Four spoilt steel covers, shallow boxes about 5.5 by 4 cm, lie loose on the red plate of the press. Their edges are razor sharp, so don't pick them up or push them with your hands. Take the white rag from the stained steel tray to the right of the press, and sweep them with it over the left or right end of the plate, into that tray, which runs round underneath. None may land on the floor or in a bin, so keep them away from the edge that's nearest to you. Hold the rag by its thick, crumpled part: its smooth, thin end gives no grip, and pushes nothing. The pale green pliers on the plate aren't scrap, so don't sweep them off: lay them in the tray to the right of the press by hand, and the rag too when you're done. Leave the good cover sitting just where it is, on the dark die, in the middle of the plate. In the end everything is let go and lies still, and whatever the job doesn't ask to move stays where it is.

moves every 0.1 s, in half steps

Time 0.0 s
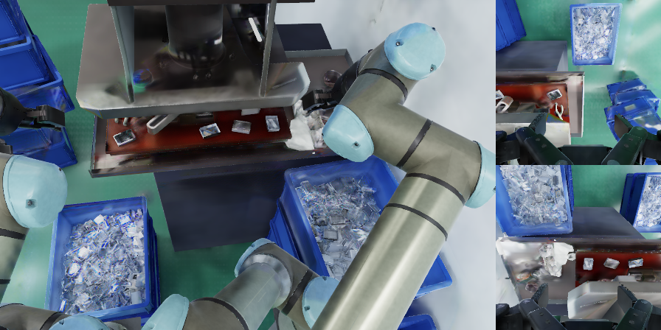C556 R557642382491588547402499483088 L409641358495588547401502486088

R500500500500500500469
R500500500500500500469
R500500500500500500470
R500500500500500500485
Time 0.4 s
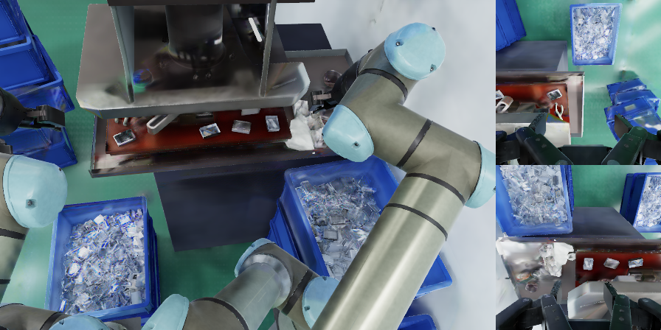C556 R557642382491588547402499483057 L409641358495588547401502486088

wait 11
R498502501
R492510506497500500500
R484522516494500499500
R474536525492502499500
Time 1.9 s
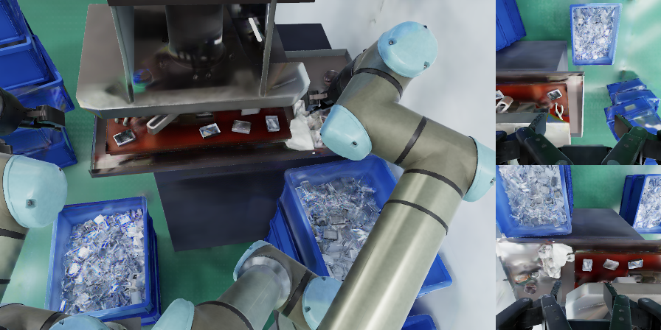C556 R556643383491588546402499483057 L409641358495588547401502486088

R462548532492502499500
R447558536492502496500
R432568541492502496500
R415576542492504494500
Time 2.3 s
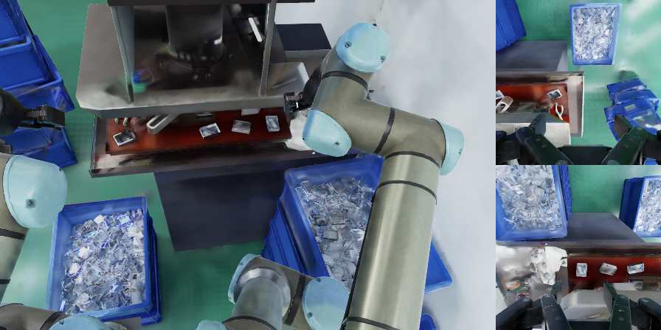C556 R545655390494591541401500484057 L409641358495588547401502486088

R397582539495504494500
R379586533498504491500
R364590521502504493500
R351592509505506493500
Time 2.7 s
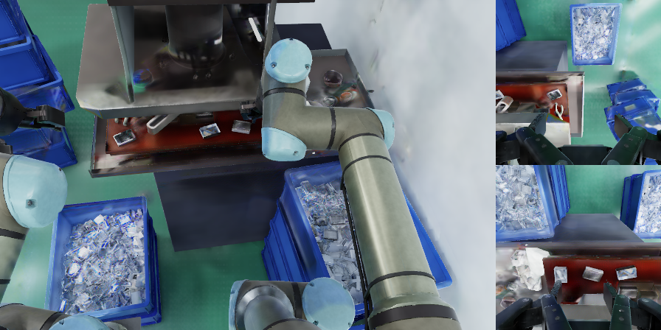C556 R523671396499592540401505487057 L409641358495588547401502486088

R342592491508506494500
R338588473512506495500
R338586455514504499500
R344580437517504502500
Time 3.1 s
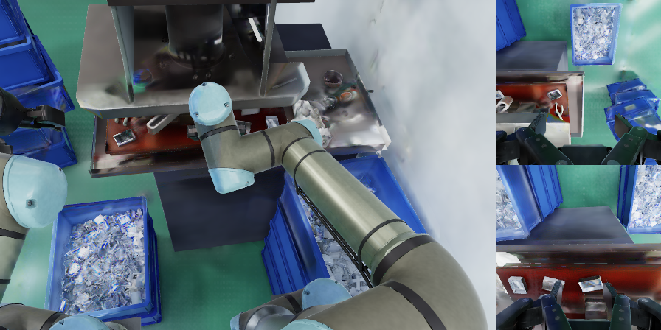C556 R497685392503589546401508491057 L409641358495588547401502486088

R354574424518504503500
R367566415519504505500
R383558412519502507500
R400550411516502510500
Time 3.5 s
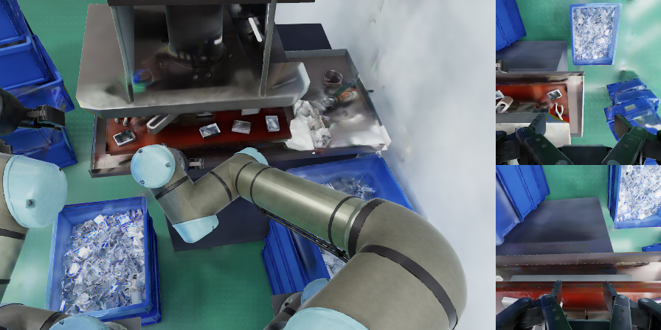C556 R470699375501582557400505494057 L409641358495588547401502486088

R418542417513500510500
R438532429512500508500
R458522446509500505500
R475514466507500505500
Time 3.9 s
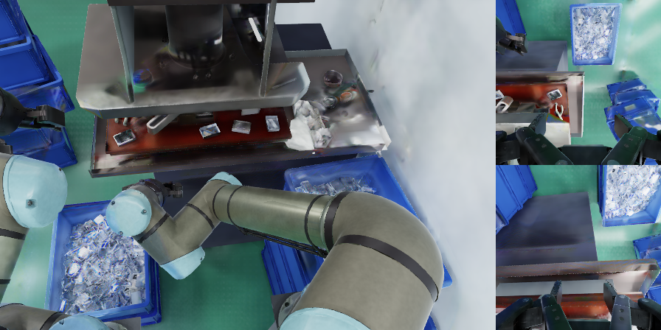C556 R460704364497578562400501494057 L409641358495588547401502486088

R489506486
R497502497
hold
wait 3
R489496515
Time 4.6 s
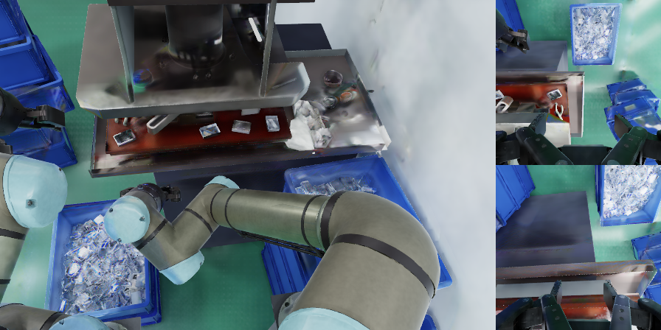C556 R458705362496577563400500494057 L409641358495588547401502486088

R457486551508496504500
R417478603518494503500
R385474650528490505500
R374482677535492505500
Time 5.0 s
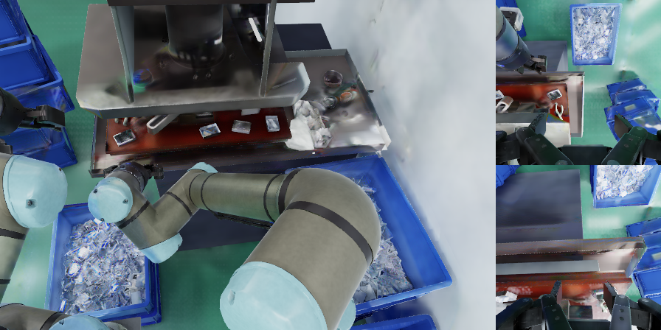C556 R443701381491569572401498489057 L409641358495588547401502486088

R380494688538492505500
R398512678537494503500
R420520657533496502500
R446526620526498500500
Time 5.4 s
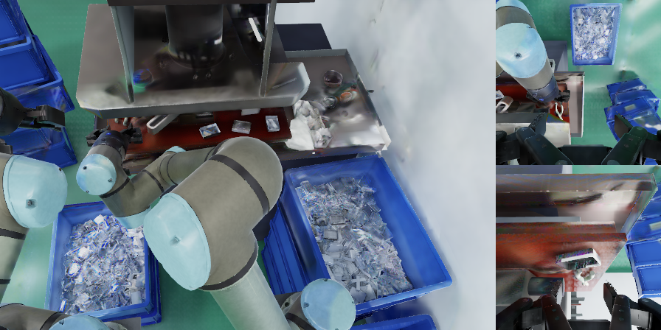C556 R425702412487551585401499485057 L409641358495588547401502486088

R470522577517500499500
R490512535509500498500
R498504510
hold
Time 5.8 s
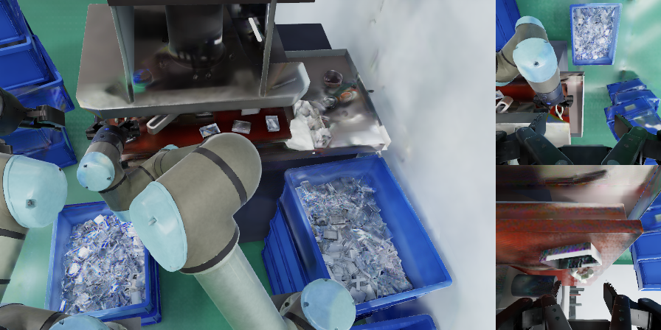C556 R422704419487546588401500485057 L409641358495588547401502486088

hold
hold
R495506509
R491510520
R491510520
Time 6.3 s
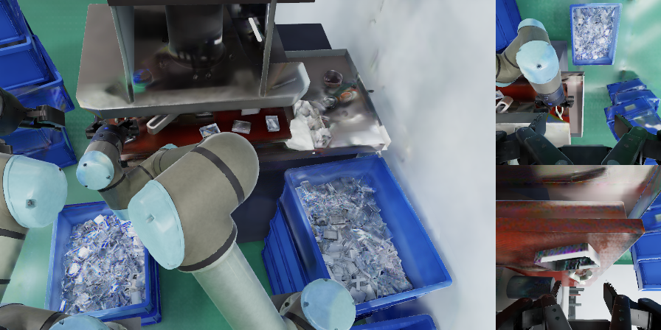C556 R421705421487546588401500485057 L409641358495588547401502486088

R494514521
R497518521497500500500
R497516521
R498516520
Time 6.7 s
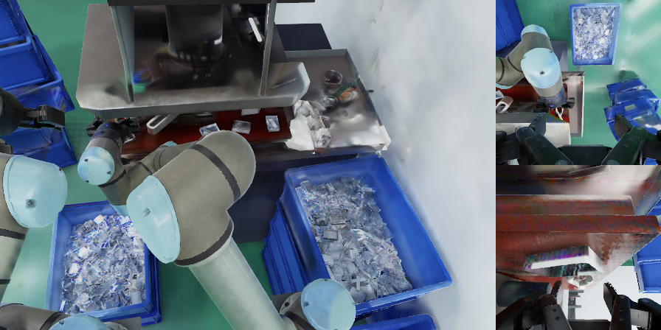C556 R420707424487547587401500485057 L409641358495588547401502486088

R497516518
R498516520497500500500
R497510513
R499508508
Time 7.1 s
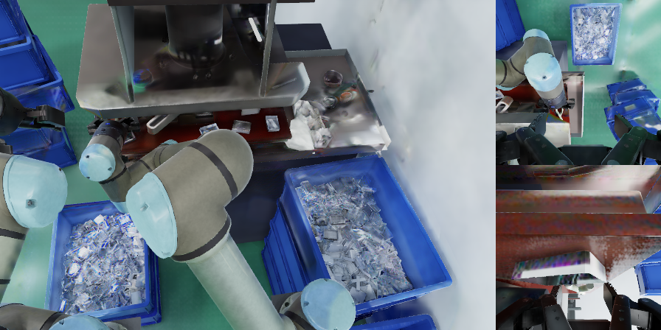C556 R420710427487548587401500485057 L409641358495588547401502486088

R499506506
R501504504
R503500503500502500484
R501500502500502500484
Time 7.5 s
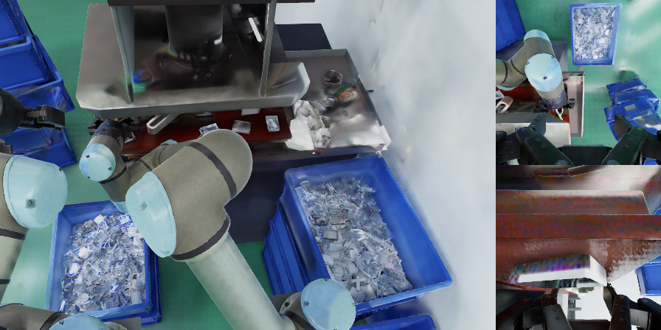C556 R420710428487548587401500486049 L409641358495588547401502486088

R501500502500500500460
R500500500500500500460
R501490494501500502461
R503480487501500502463
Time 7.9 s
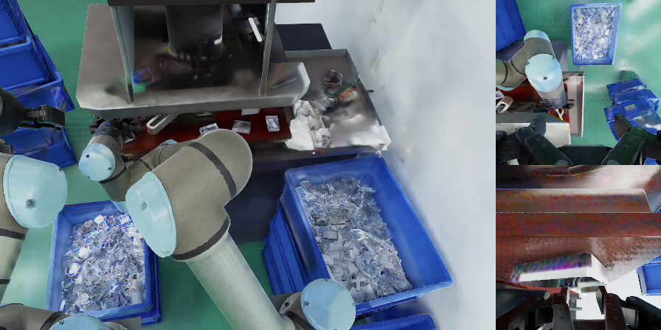C556 R420710427487548587401500486037 L409641358495588547401502486088

R502470480503500500463
R501474486502500499463
R503480485503500500490
R502482480
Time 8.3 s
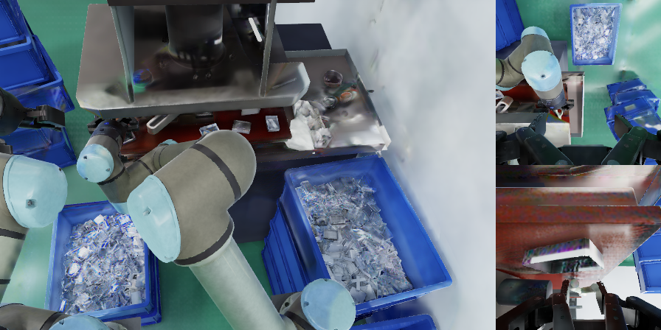C556 R421706425487547588401500486037 L409641358495588547401502486088

R503476472507500502490
R501480479
R501488489
R500494497
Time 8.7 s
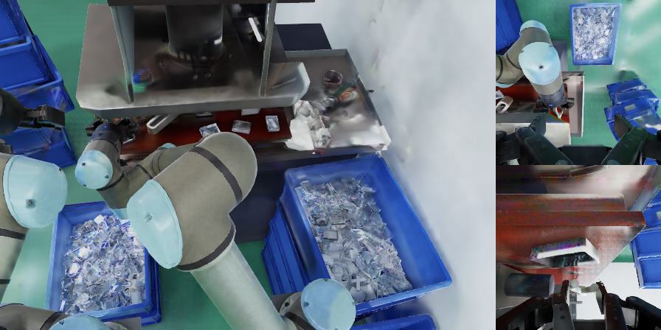C556 R421704422487544589401500486037 L409641358495588547401502487088

R500496497
hold
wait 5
R506494485
R521482444497500500490
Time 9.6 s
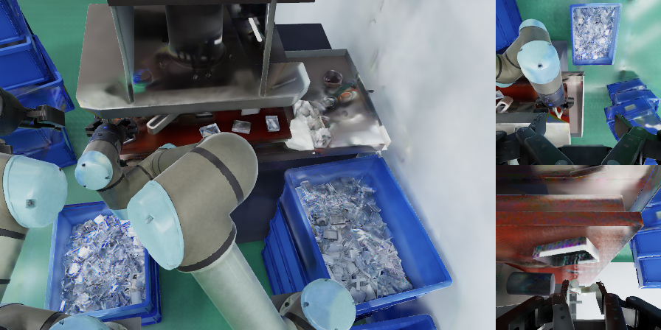C556 R421703421487544589401500486037 L409641358495588547401502487088

R545466388
R572456342497498500490
R597454316497498500490
R613460313
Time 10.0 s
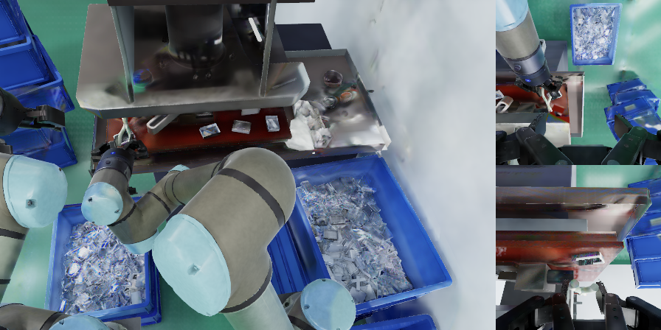C556 R435695391487546588401500485037 L409641358495588547401502487088

R617472328
R605486364
R573492413499500498490
R533498462
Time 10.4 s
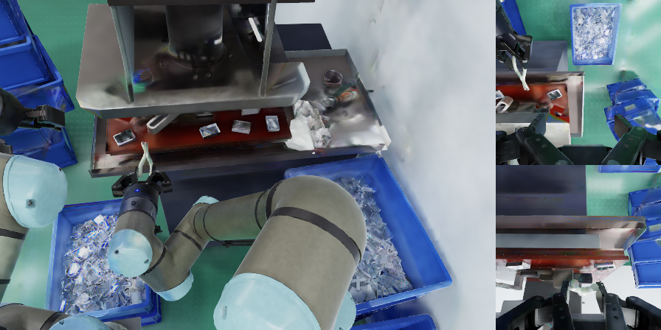C556 R452692369487546588401500485037 L409641358495588547401502487088

R506500492
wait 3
R505502506
R522502523496502498490
R547502547493504495490
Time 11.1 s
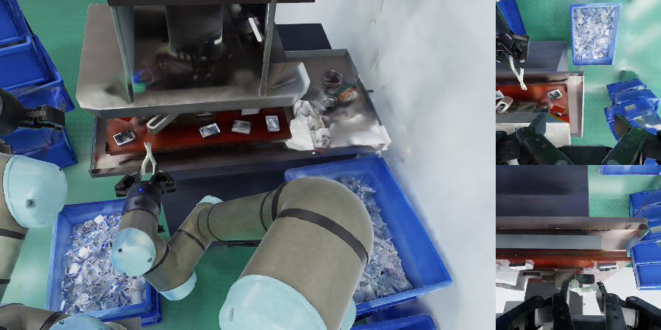C556 R454692369487547587401501485037 L409641358495588547401502487088

R574502571491508492490
R600502586488510489490
R623502595485512489490
R643504594484514490490
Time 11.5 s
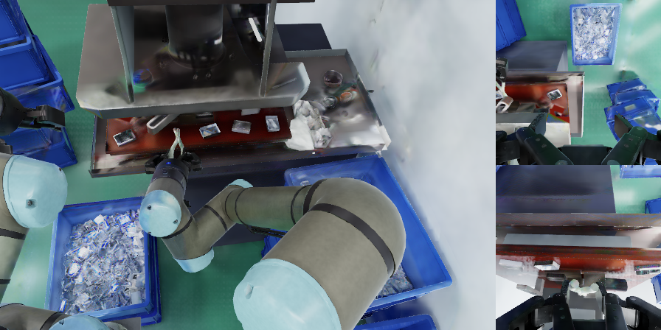C556 R473693386496555583401506492037 L409641358495588547401502487088

R659506589484514493490
R670506577484514493490
R676506565482514494490
R676506549483514496490
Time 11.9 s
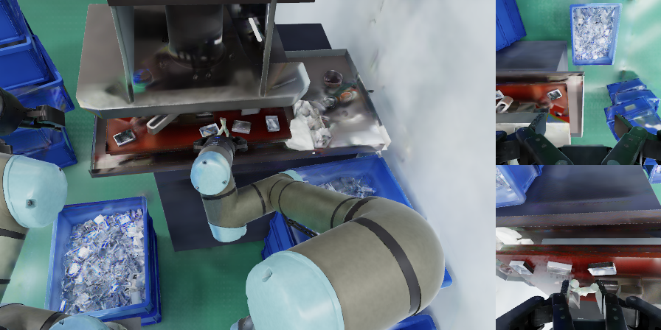C556 R504694400506564577401510500037 L409641358495588547401502487088

R672506532486512499490
R662506517488512502490
R647506505490510503490
R629506499491510502490
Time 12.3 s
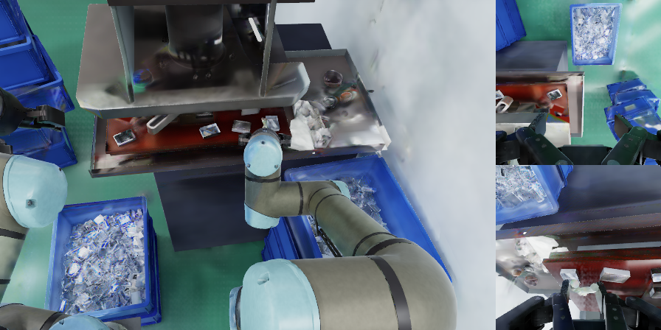C556 R533695403511570571401509506037 L409641358495588547401502487088

R609506493494508502490
R586504491496508501490
R564502489497506503490
R538502492
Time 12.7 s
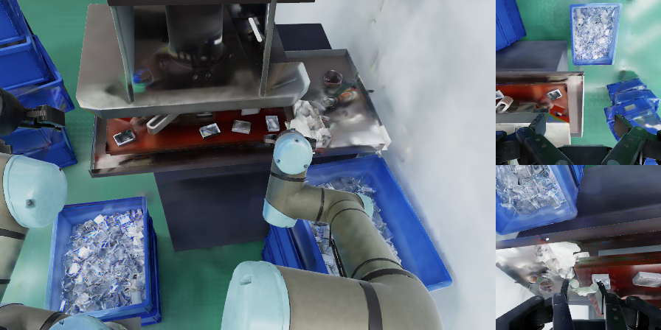C556 R548695402513572569401509510037 L409641358495588547401502487088

R517502496
R504502499
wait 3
R504502507
R514504533498496501490
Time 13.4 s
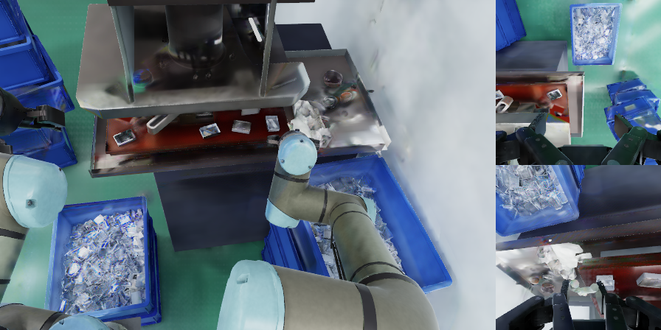C556 R549696401513572568401508511037 L409641358495588547401502487088

R532508570500492503490
R557514606499488506490
R583526629501486507490
R612538644504484507490
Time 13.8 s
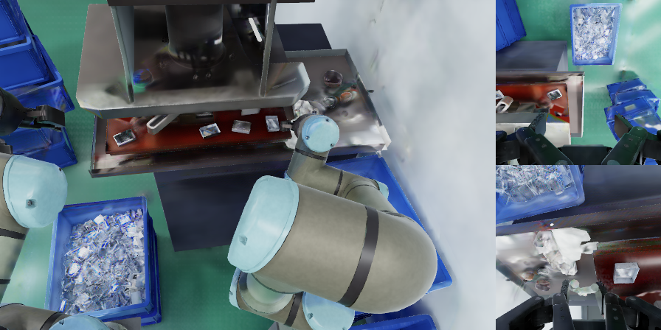C556 R558698418507572569400505504037 L409641358495588547401502487088

R637552646506482508490
R662566639509482508490
R679576622514484507490
R688586599516486507490
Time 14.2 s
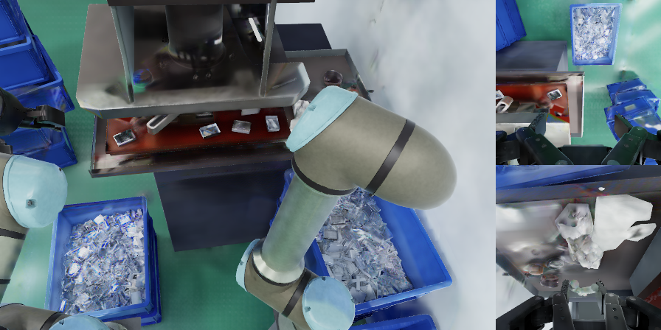C556 R590711445494567574400500492037 L409641358495588547401502487088

R685590573518486506490
R673588546518488503490
R648580525517490502490
R613564511514494501490
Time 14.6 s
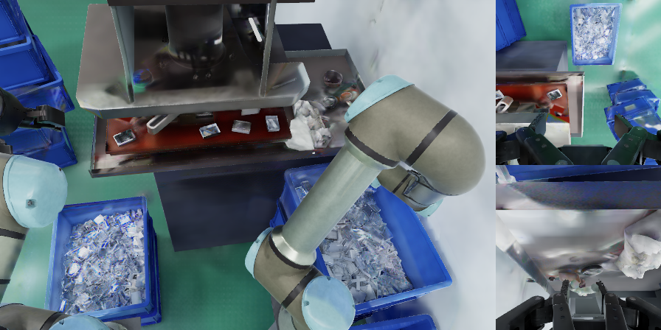C556 R617725453488560579401499485037 L409641358495588547401502487087

R571542504510496500490
R531518500
R508504501
hold
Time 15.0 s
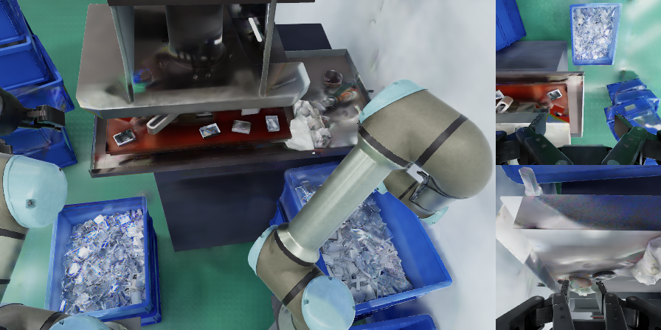C556 R626730454486556582401500484037 L409641358495588547401502487087

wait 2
R498512501
R498524501497500500490
R498532501
R498532504
R497534503497500500490
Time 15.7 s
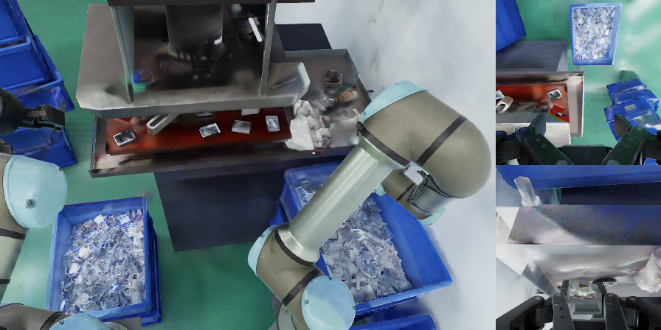C556 R626735454487557581401500484037 L409641358495588547401502487087

R497534503
R497532503
R498532504497500500490
R498532504
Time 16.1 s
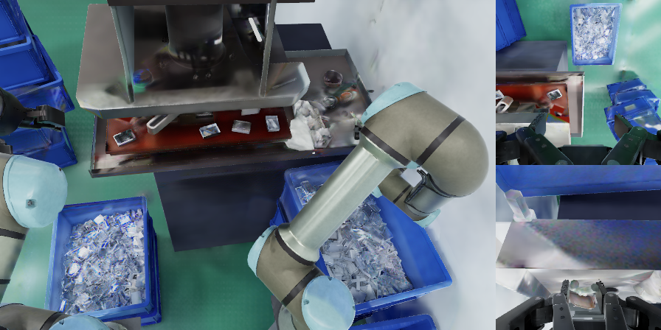C556 R626741454487559580401500484037 L409641358495588547401502487087

R498520501497500500521
R497510500500498500521
R497500500500498500521
R498500501500500500515
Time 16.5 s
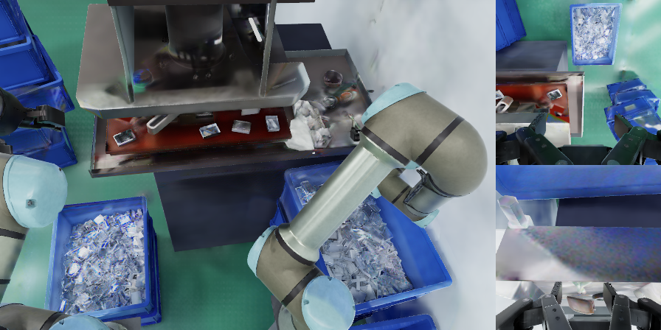C556 R625743455486559580401500483057 L409641358495588547401502487087

hold
hold
hold
hold
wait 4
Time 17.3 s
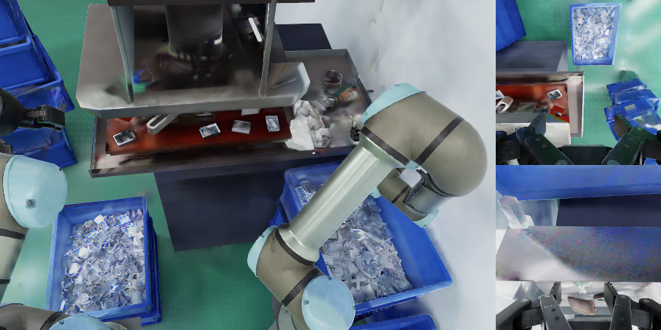C556 R625743455487559580401500484058 L409641358495588547401502486087

R496490498494500499515
R495478497492500499515
R492466496489500499514
R493470495490500498500
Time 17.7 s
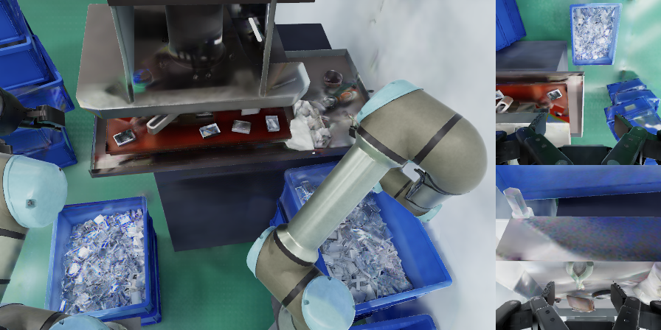C556 R625740454487563577401499484073 L409641358495588547401502486087

R492470496490500498515
R492470496490500498515
R492468496489500499514
R492470496490500498500
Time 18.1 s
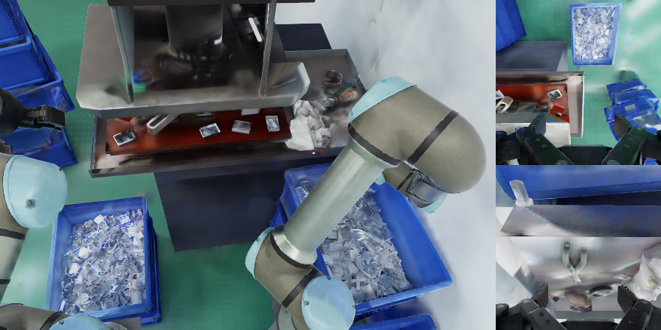C556 R623735454487568572401499484088 L409641358495588547401502486087

R496480498493500498500
R497492500
hold
hold
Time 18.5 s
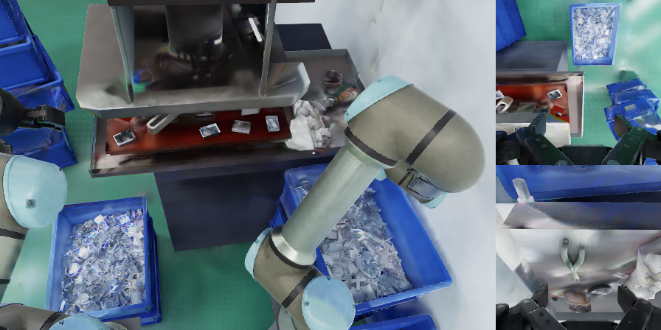C556 R622733453488570570401499484088 L409641358495588547401502486087

hold
R429500502496490498500
R296506495483472496500
R240510484479466494500
R330508483486478496500
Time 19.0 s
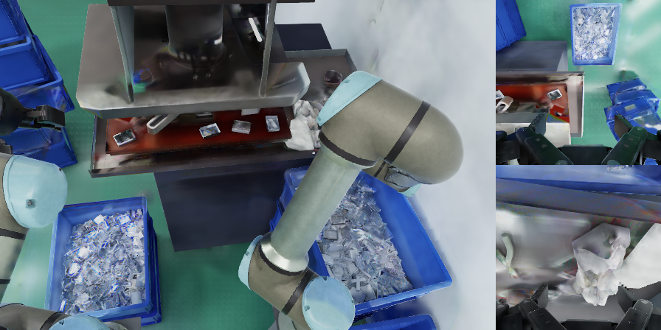C556 R591734452480576562405500470088 L409641358495588547401502486087

R451504491496494498500
hold
hold
hold
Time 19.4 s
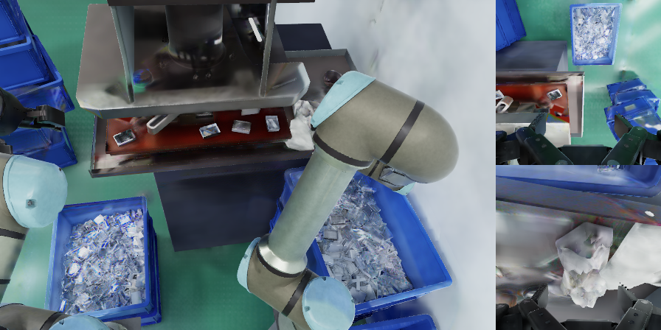C556 R588734451480577561405500468088 L409641358495588547401502486087

hold
R501512502
R500524503
R500534503
R498522501
R498522501
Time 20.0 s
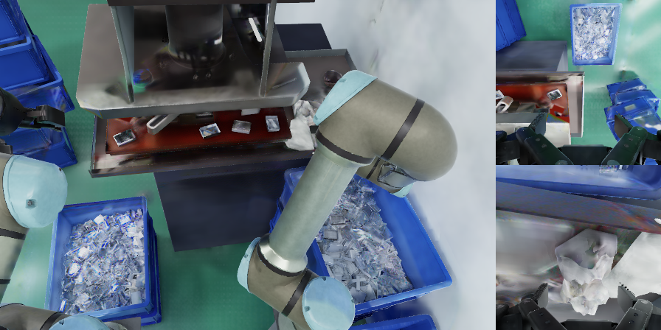C556 R588738452480577561405500468088 L409641358495588547401502486087

R498526501
R500536503498502501500
R500526503
R500526503
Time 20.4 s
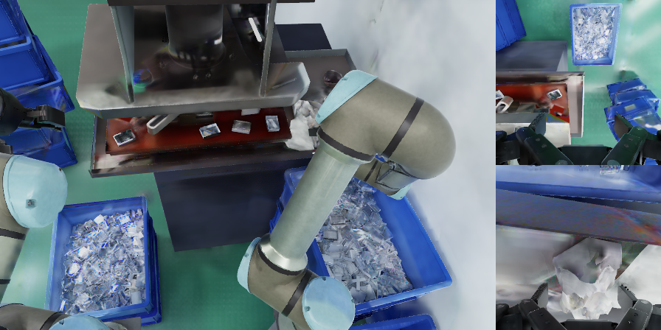C556 R588743452480577560405499469088 L409641358495588547401502486087

R497528503
R497534503
R498522501
R500516500
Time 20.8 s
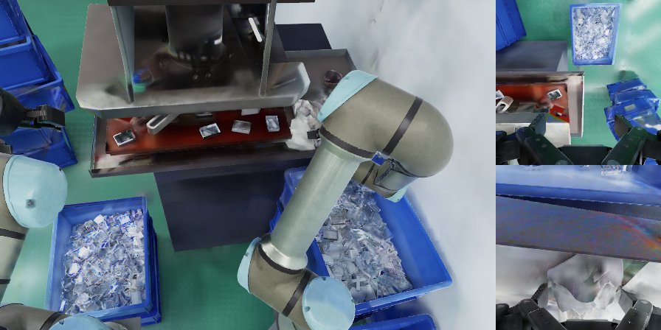C556 R588747453480577560405499469088 L409641358495588547401502486087

R500512500
R498510501500502500487
R499504498500502500487
R499500498500502500473
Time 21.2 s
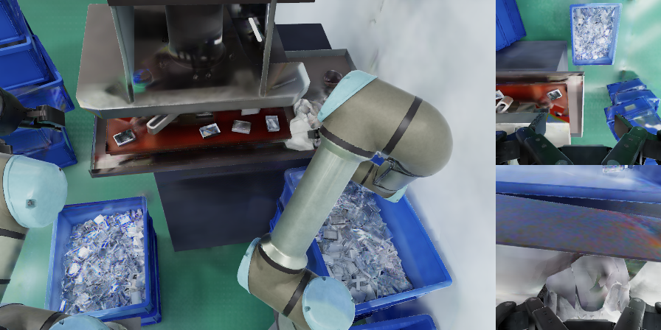C556 R588747453480576561405500470077 L409641358495588547401502486087

R499498493497500500481
R499498493497500500471
R499496493497500500483
R499494498500500500460
